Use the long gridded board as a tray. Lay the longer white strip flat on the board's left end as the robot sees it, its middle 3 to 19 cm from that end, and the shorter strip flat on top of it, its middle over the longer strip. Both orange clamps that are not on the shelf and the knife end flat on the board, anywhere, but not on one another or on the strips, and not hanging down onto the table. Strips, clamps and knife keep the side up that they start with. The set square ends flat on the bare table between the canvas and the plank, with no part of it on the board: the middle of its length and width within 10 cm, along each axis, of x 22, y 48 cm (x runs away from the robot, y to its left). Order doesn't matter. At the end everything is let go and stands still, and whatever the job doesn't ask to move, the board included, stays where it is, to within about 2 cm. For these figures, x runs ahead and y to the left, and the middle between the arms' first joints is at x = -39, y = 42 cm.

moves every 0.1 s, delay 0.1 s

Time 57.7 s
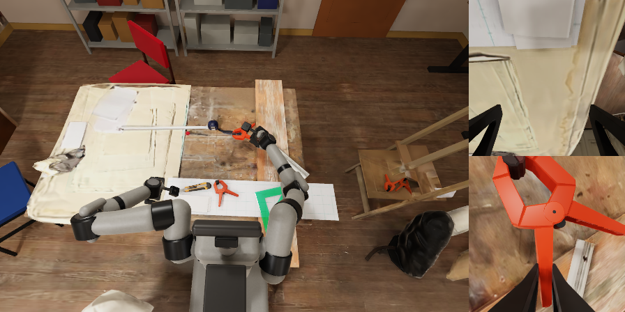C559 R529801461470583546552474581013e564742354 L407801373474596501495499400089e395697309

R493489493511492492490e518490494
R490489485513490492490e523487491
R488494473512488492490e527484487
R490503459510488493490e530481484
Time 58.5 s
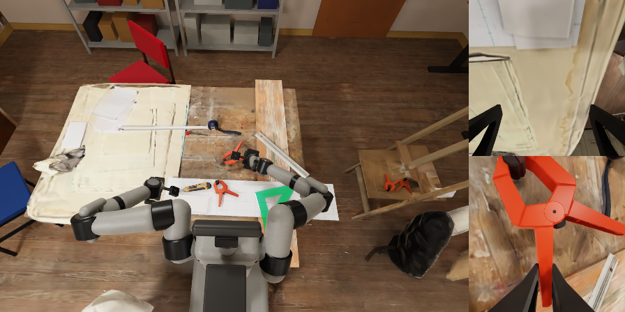C559 R517806426467580551520453586012e584730342 L407801373474596501495499400089e395697309

R512511411496499503490e526472470
R514504415494503504490e523472470
R513497422493506505490e519474471
R511492434494508506490e515476473
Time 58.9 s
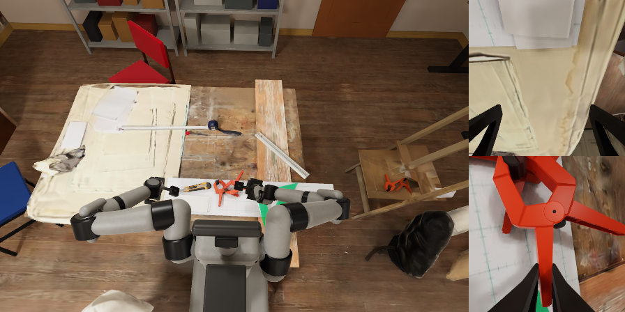C559 R520813386463583542521464591012e593720331 L407801373474596501495499400089e395697309

R508489448495509505490e511480477
R506489464497508503490e507485483
R503491482499505502490e504491490
R501495497e501495496
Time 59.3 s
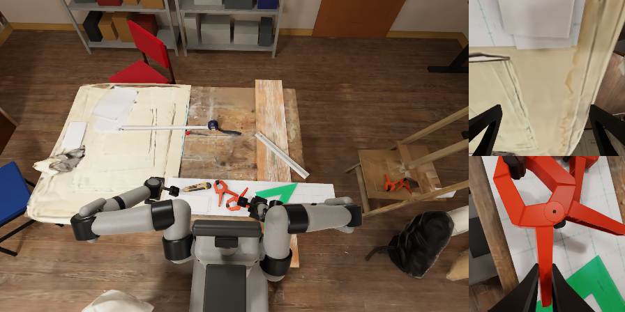C559 R523810364463585538532474591012e597713322 L407801373474596501495499400089e395697309

R500496504
R498496505
R498497504
R498498503
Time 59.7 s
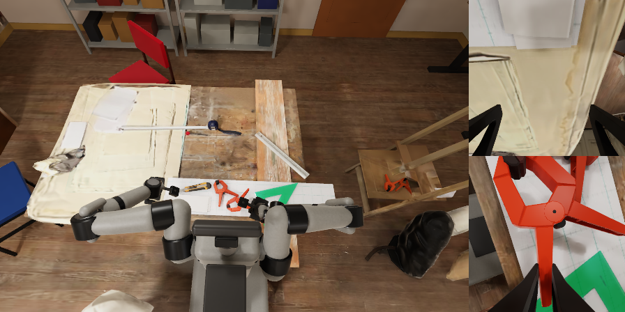C559 R523810364463585538534474591012e598712322 L407801373474596501495499400089e395697309

R498498503
R499498503
R500499502
hold
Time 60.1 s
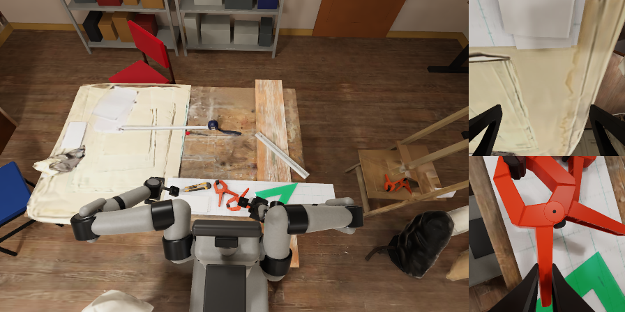C559 R523809364463584539534473590012e598712322 L407801373474596501495499400089e395697309

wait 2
R500505500
R500509500
R500511500
R500511500
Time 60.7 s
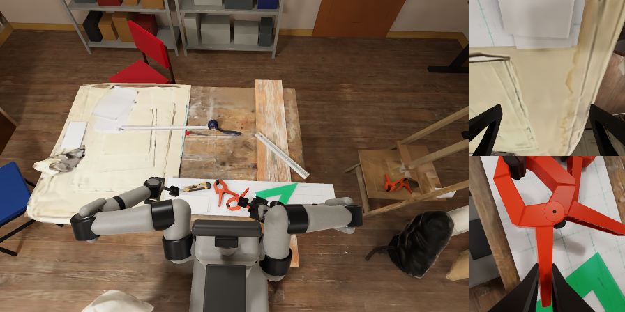C559 R523811365463584540534473590012e598713322 L407801373474596501495499400089e395697309

R500510501
R499509500e502512497
R499507501e503512496
R501508498
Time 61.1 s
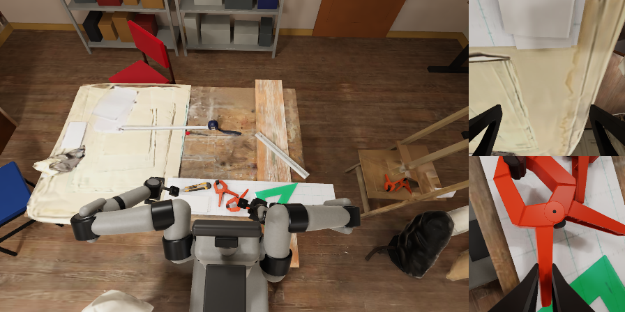C559 R522814365462583540535472590012e597716323 L407801373474596501495499400089e395697309

R502508497
R502507500
R502507502
R501507501
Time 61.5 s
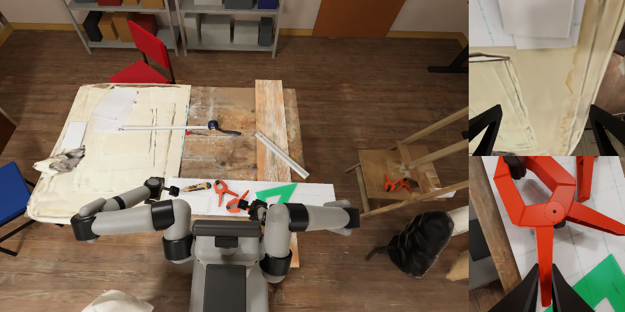C559 R523816364463584540535473590012e598719322 L407801373474596501495499400089e395697309

R500506501e503510495
R500506502e503511494
R502507497
R501507495
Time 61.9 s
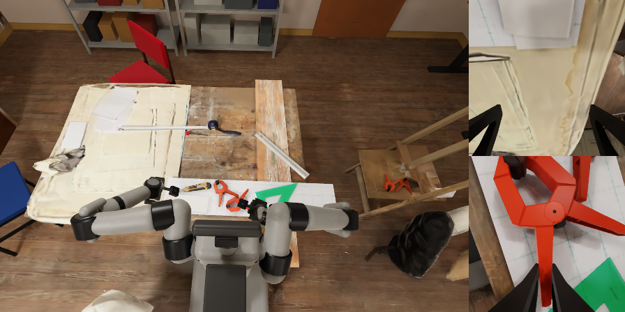C559 R523818366462583541535472589012e598722322 L407801373474596501495499400089e395697309

R501507497
R502507499
R502508500
R501505501e502509495
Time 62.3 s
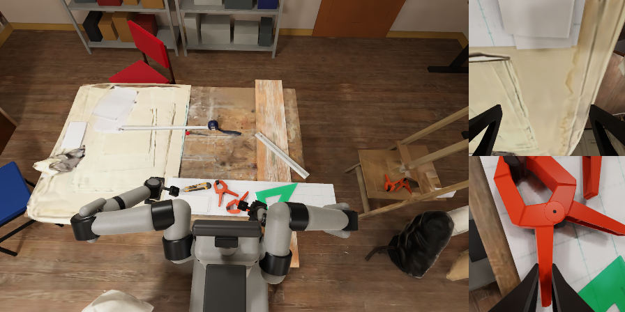C559 R523820364462584540535473590012e598723321 L407801373474596501495499400089e395697309

R500503501e503508494
R501503496
R502503496
R501502497
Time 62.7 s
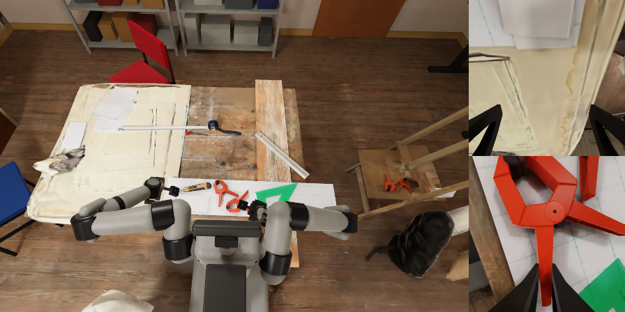C559 R523821366462583541535472589012e599725320 L407801373474596501495499400089e395697309

R501502497
R501502497
R502502498
R502502499
